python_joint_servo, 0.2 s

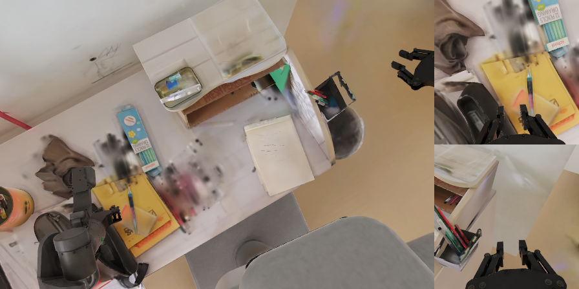R joints -14 111 -57 -100 77 -52 12, 349 -432 232, 80 43 -41, 53 -83 17, 23. L joints 28 51 -6 -126 -80 68 33, 291 315 101, 33 -7 -94, -20 -98 1, 24. Camera 173 77 1058, 18 -7 -98, -37 -93 0
right.servo_j([-0.250, 1.929, -0.988, -1.741, 1.349, -0.909, 0.202])
right.gripper.move(0.023)
left.servo_j([0.481, 0.892, -0.110, -2.194, -1.388, 1.184, 0.579])
left.gripper.move(0.024)

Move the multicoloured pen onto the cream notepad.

right.servo_j([-0.204, 1.917, -1.017, -1.739, 1.336, -0.889, 0.209])
right.gripper.move(0.024)
left.servo_j([0.364, 0.883, 0.047, -2.163, -1.587, 1.184, 0.828])
